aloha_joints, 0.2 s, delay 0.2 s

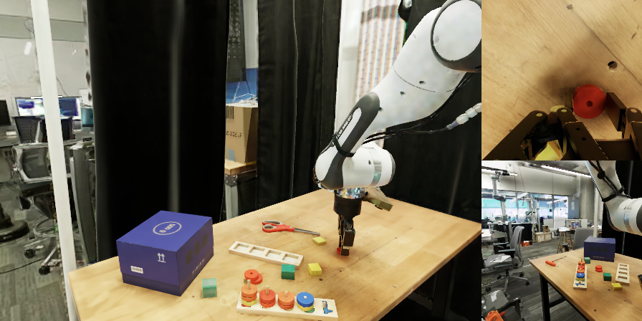R joints -15 25 -13 -121 12 145 -73, 509 -272 16, 0 1 -100, -59 81 0, 35. Camera 139 482 483, 71 -67 -24, -69 -72 -3
[-0.263, 0.431, -0.231, -2.118, 0.203, 2.530, -1.283, 0.43]

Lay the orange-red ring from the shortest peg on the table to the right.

[-0.264, 0.432, -0.229, -2.118, 0.204, 2.532, -1.285, 0.60]
